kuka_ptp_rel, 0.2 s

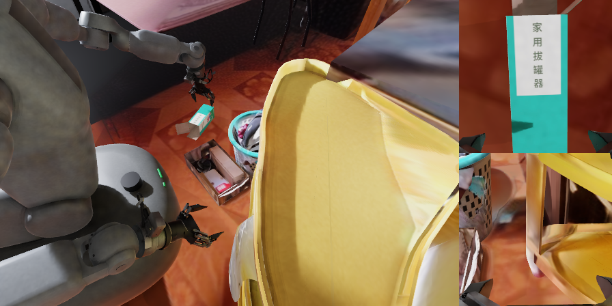R joints -111 74 28 124 9 -16 2, 301 -209 236, 81 13 -58, 16 -99 1, 97. L joints 24 -42 21 -63 55 -34 59, 504 445 127, 11 10 -99, -64 77 0, 97. Camera 224 -483 918, 26 56 -78, 91 -42 0

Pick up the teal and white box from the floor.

L: PTP_REL {A1 -0.20, A2 -1.98, A3 0.92, A4 4.45, A5 2.60, A6 -0.26, A7 -3.52}
